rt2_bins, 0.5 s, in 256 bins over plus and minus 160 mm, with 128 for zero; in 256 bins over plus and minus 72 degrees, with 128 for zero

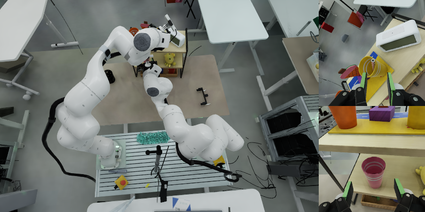R 555 44 269, 93 7 -35, 8 -100 0, 82. L 557 -55 497, 75 -26 -61, -64 -55 -55, 36. Camera -149 -4 1176, 35 -2 -93, -9 -100 -2

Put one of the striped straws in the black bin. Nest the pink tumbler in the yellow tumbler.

0 127 129 128 128 128 128 0 154 121 112 128 127 129 144
